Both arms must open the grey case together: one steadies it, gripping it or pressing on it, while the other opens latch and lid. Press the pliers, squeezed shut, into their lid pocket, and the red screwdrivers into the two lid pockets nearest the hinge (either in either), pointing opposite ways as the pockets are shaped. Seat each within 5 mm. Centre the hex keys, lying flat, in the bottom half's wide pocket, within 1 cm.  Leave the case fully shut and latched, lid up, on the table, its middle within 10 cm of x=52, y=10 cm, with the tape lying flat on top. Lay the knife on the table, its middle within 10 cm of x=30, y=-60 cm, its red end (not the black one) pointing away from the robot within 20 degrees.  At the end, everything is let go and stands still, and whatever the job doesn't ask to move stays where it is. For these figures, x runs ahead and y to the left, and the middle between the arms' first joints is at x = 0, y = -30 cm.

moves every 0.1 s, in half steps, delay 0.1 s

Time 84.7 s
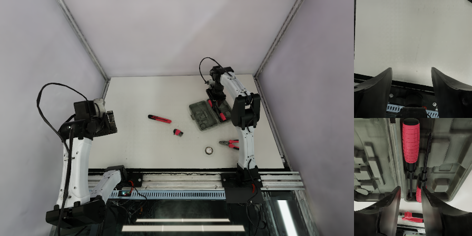C559 R553697391498600507593500536032 L412662333488582555598500522059

R498498503
R498502503502502501469
R498506503503502502469
R497514501503504502480
R498518499503506502500
R497510501503506502500
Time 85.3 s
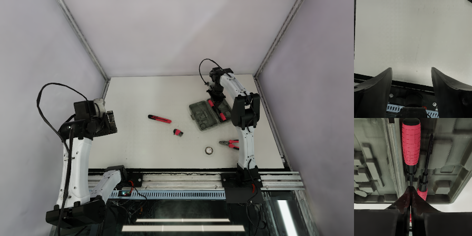C559 R553700389498600505593500536000 L412662333488582555598500522059

R497500505506506501500
R495490511508506502500
R495488511508506502500
R495498509510506504500
R496512507510506504500
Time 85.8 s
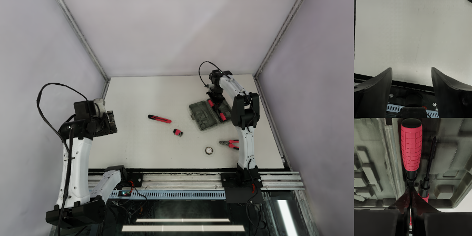C559 R554703389498600505593500536000 L412662333488582555598500522059

R497532501510506504500
R497542501510506504500
R497562493506506501500
R498582487
R499592478493506500500
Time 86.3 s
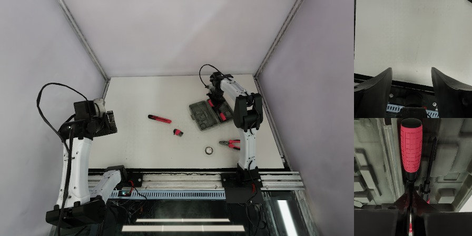C559 R554705389497599512593499536000 L412662333488582555598500522059

R502602471487506499500
R502598471482504498500
R501598472482504498500
R501598472480504497500
R502598471480504497500
